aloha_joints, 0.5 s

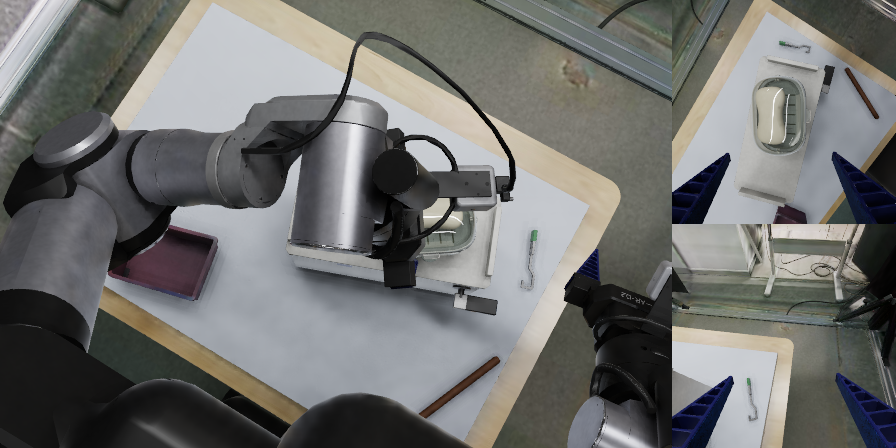R joints 1 -9 0 -119 -14 56 -95, 445 -221 227, 81 13 -58, 15 -99 0, 103. L joints -46 34 -32 -124 50 105 78, 343 56 305, 24 -26 -94, -83 -56 -5, 103. Camera 149 44 1125, 17 10 -98, 50 -86 0
[-0.799, 0.597, -0.558, -2.159, 0.871, 1.830, 1.369, 1.00, 0.015, -0.160, 0.008, -2.084, -0.246, 0.983, -1.665, 1.00]

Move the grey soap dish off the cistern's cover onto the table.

[-0.790, 0.609, -0.723, -2.007, 0.788, 1.608, 1.393, 1.00, 0.015, -0.160, 0.008, -2.084, -0.246, 0.983, -1.665, 1.00]
